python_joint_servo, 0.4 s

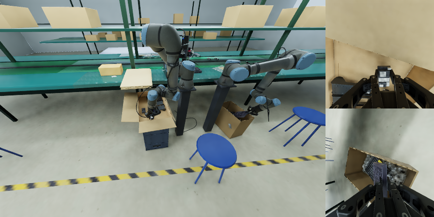R joints -195 -164 -112 -10 116 -46, -120 -593 378, 49 10 -87, -77 -42 -48, 15. L joints 50 -139 -136 -2 79 298, -153 587 523, 19 8 -98, -38 93 0, 39. Camera -926 608 1254, 77 -13 -63, -17 -99 0
right.servo_j([-3.407, -2.868, -1.958, -0.174, 2.029, -0.811])
right.gripper.move(0.015)
left.servo_j([0.868, -2.429, -2.365, -0.041, 1.372, 5.203])
left.gripper.move(0.039)

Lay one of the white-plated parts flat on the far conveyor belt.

right.servo_j([-3.422, -2.908, -1.978, -0.135, 2.126, -0.714])
right.gripper.move(0.000)
left.gripper.move(0.000)
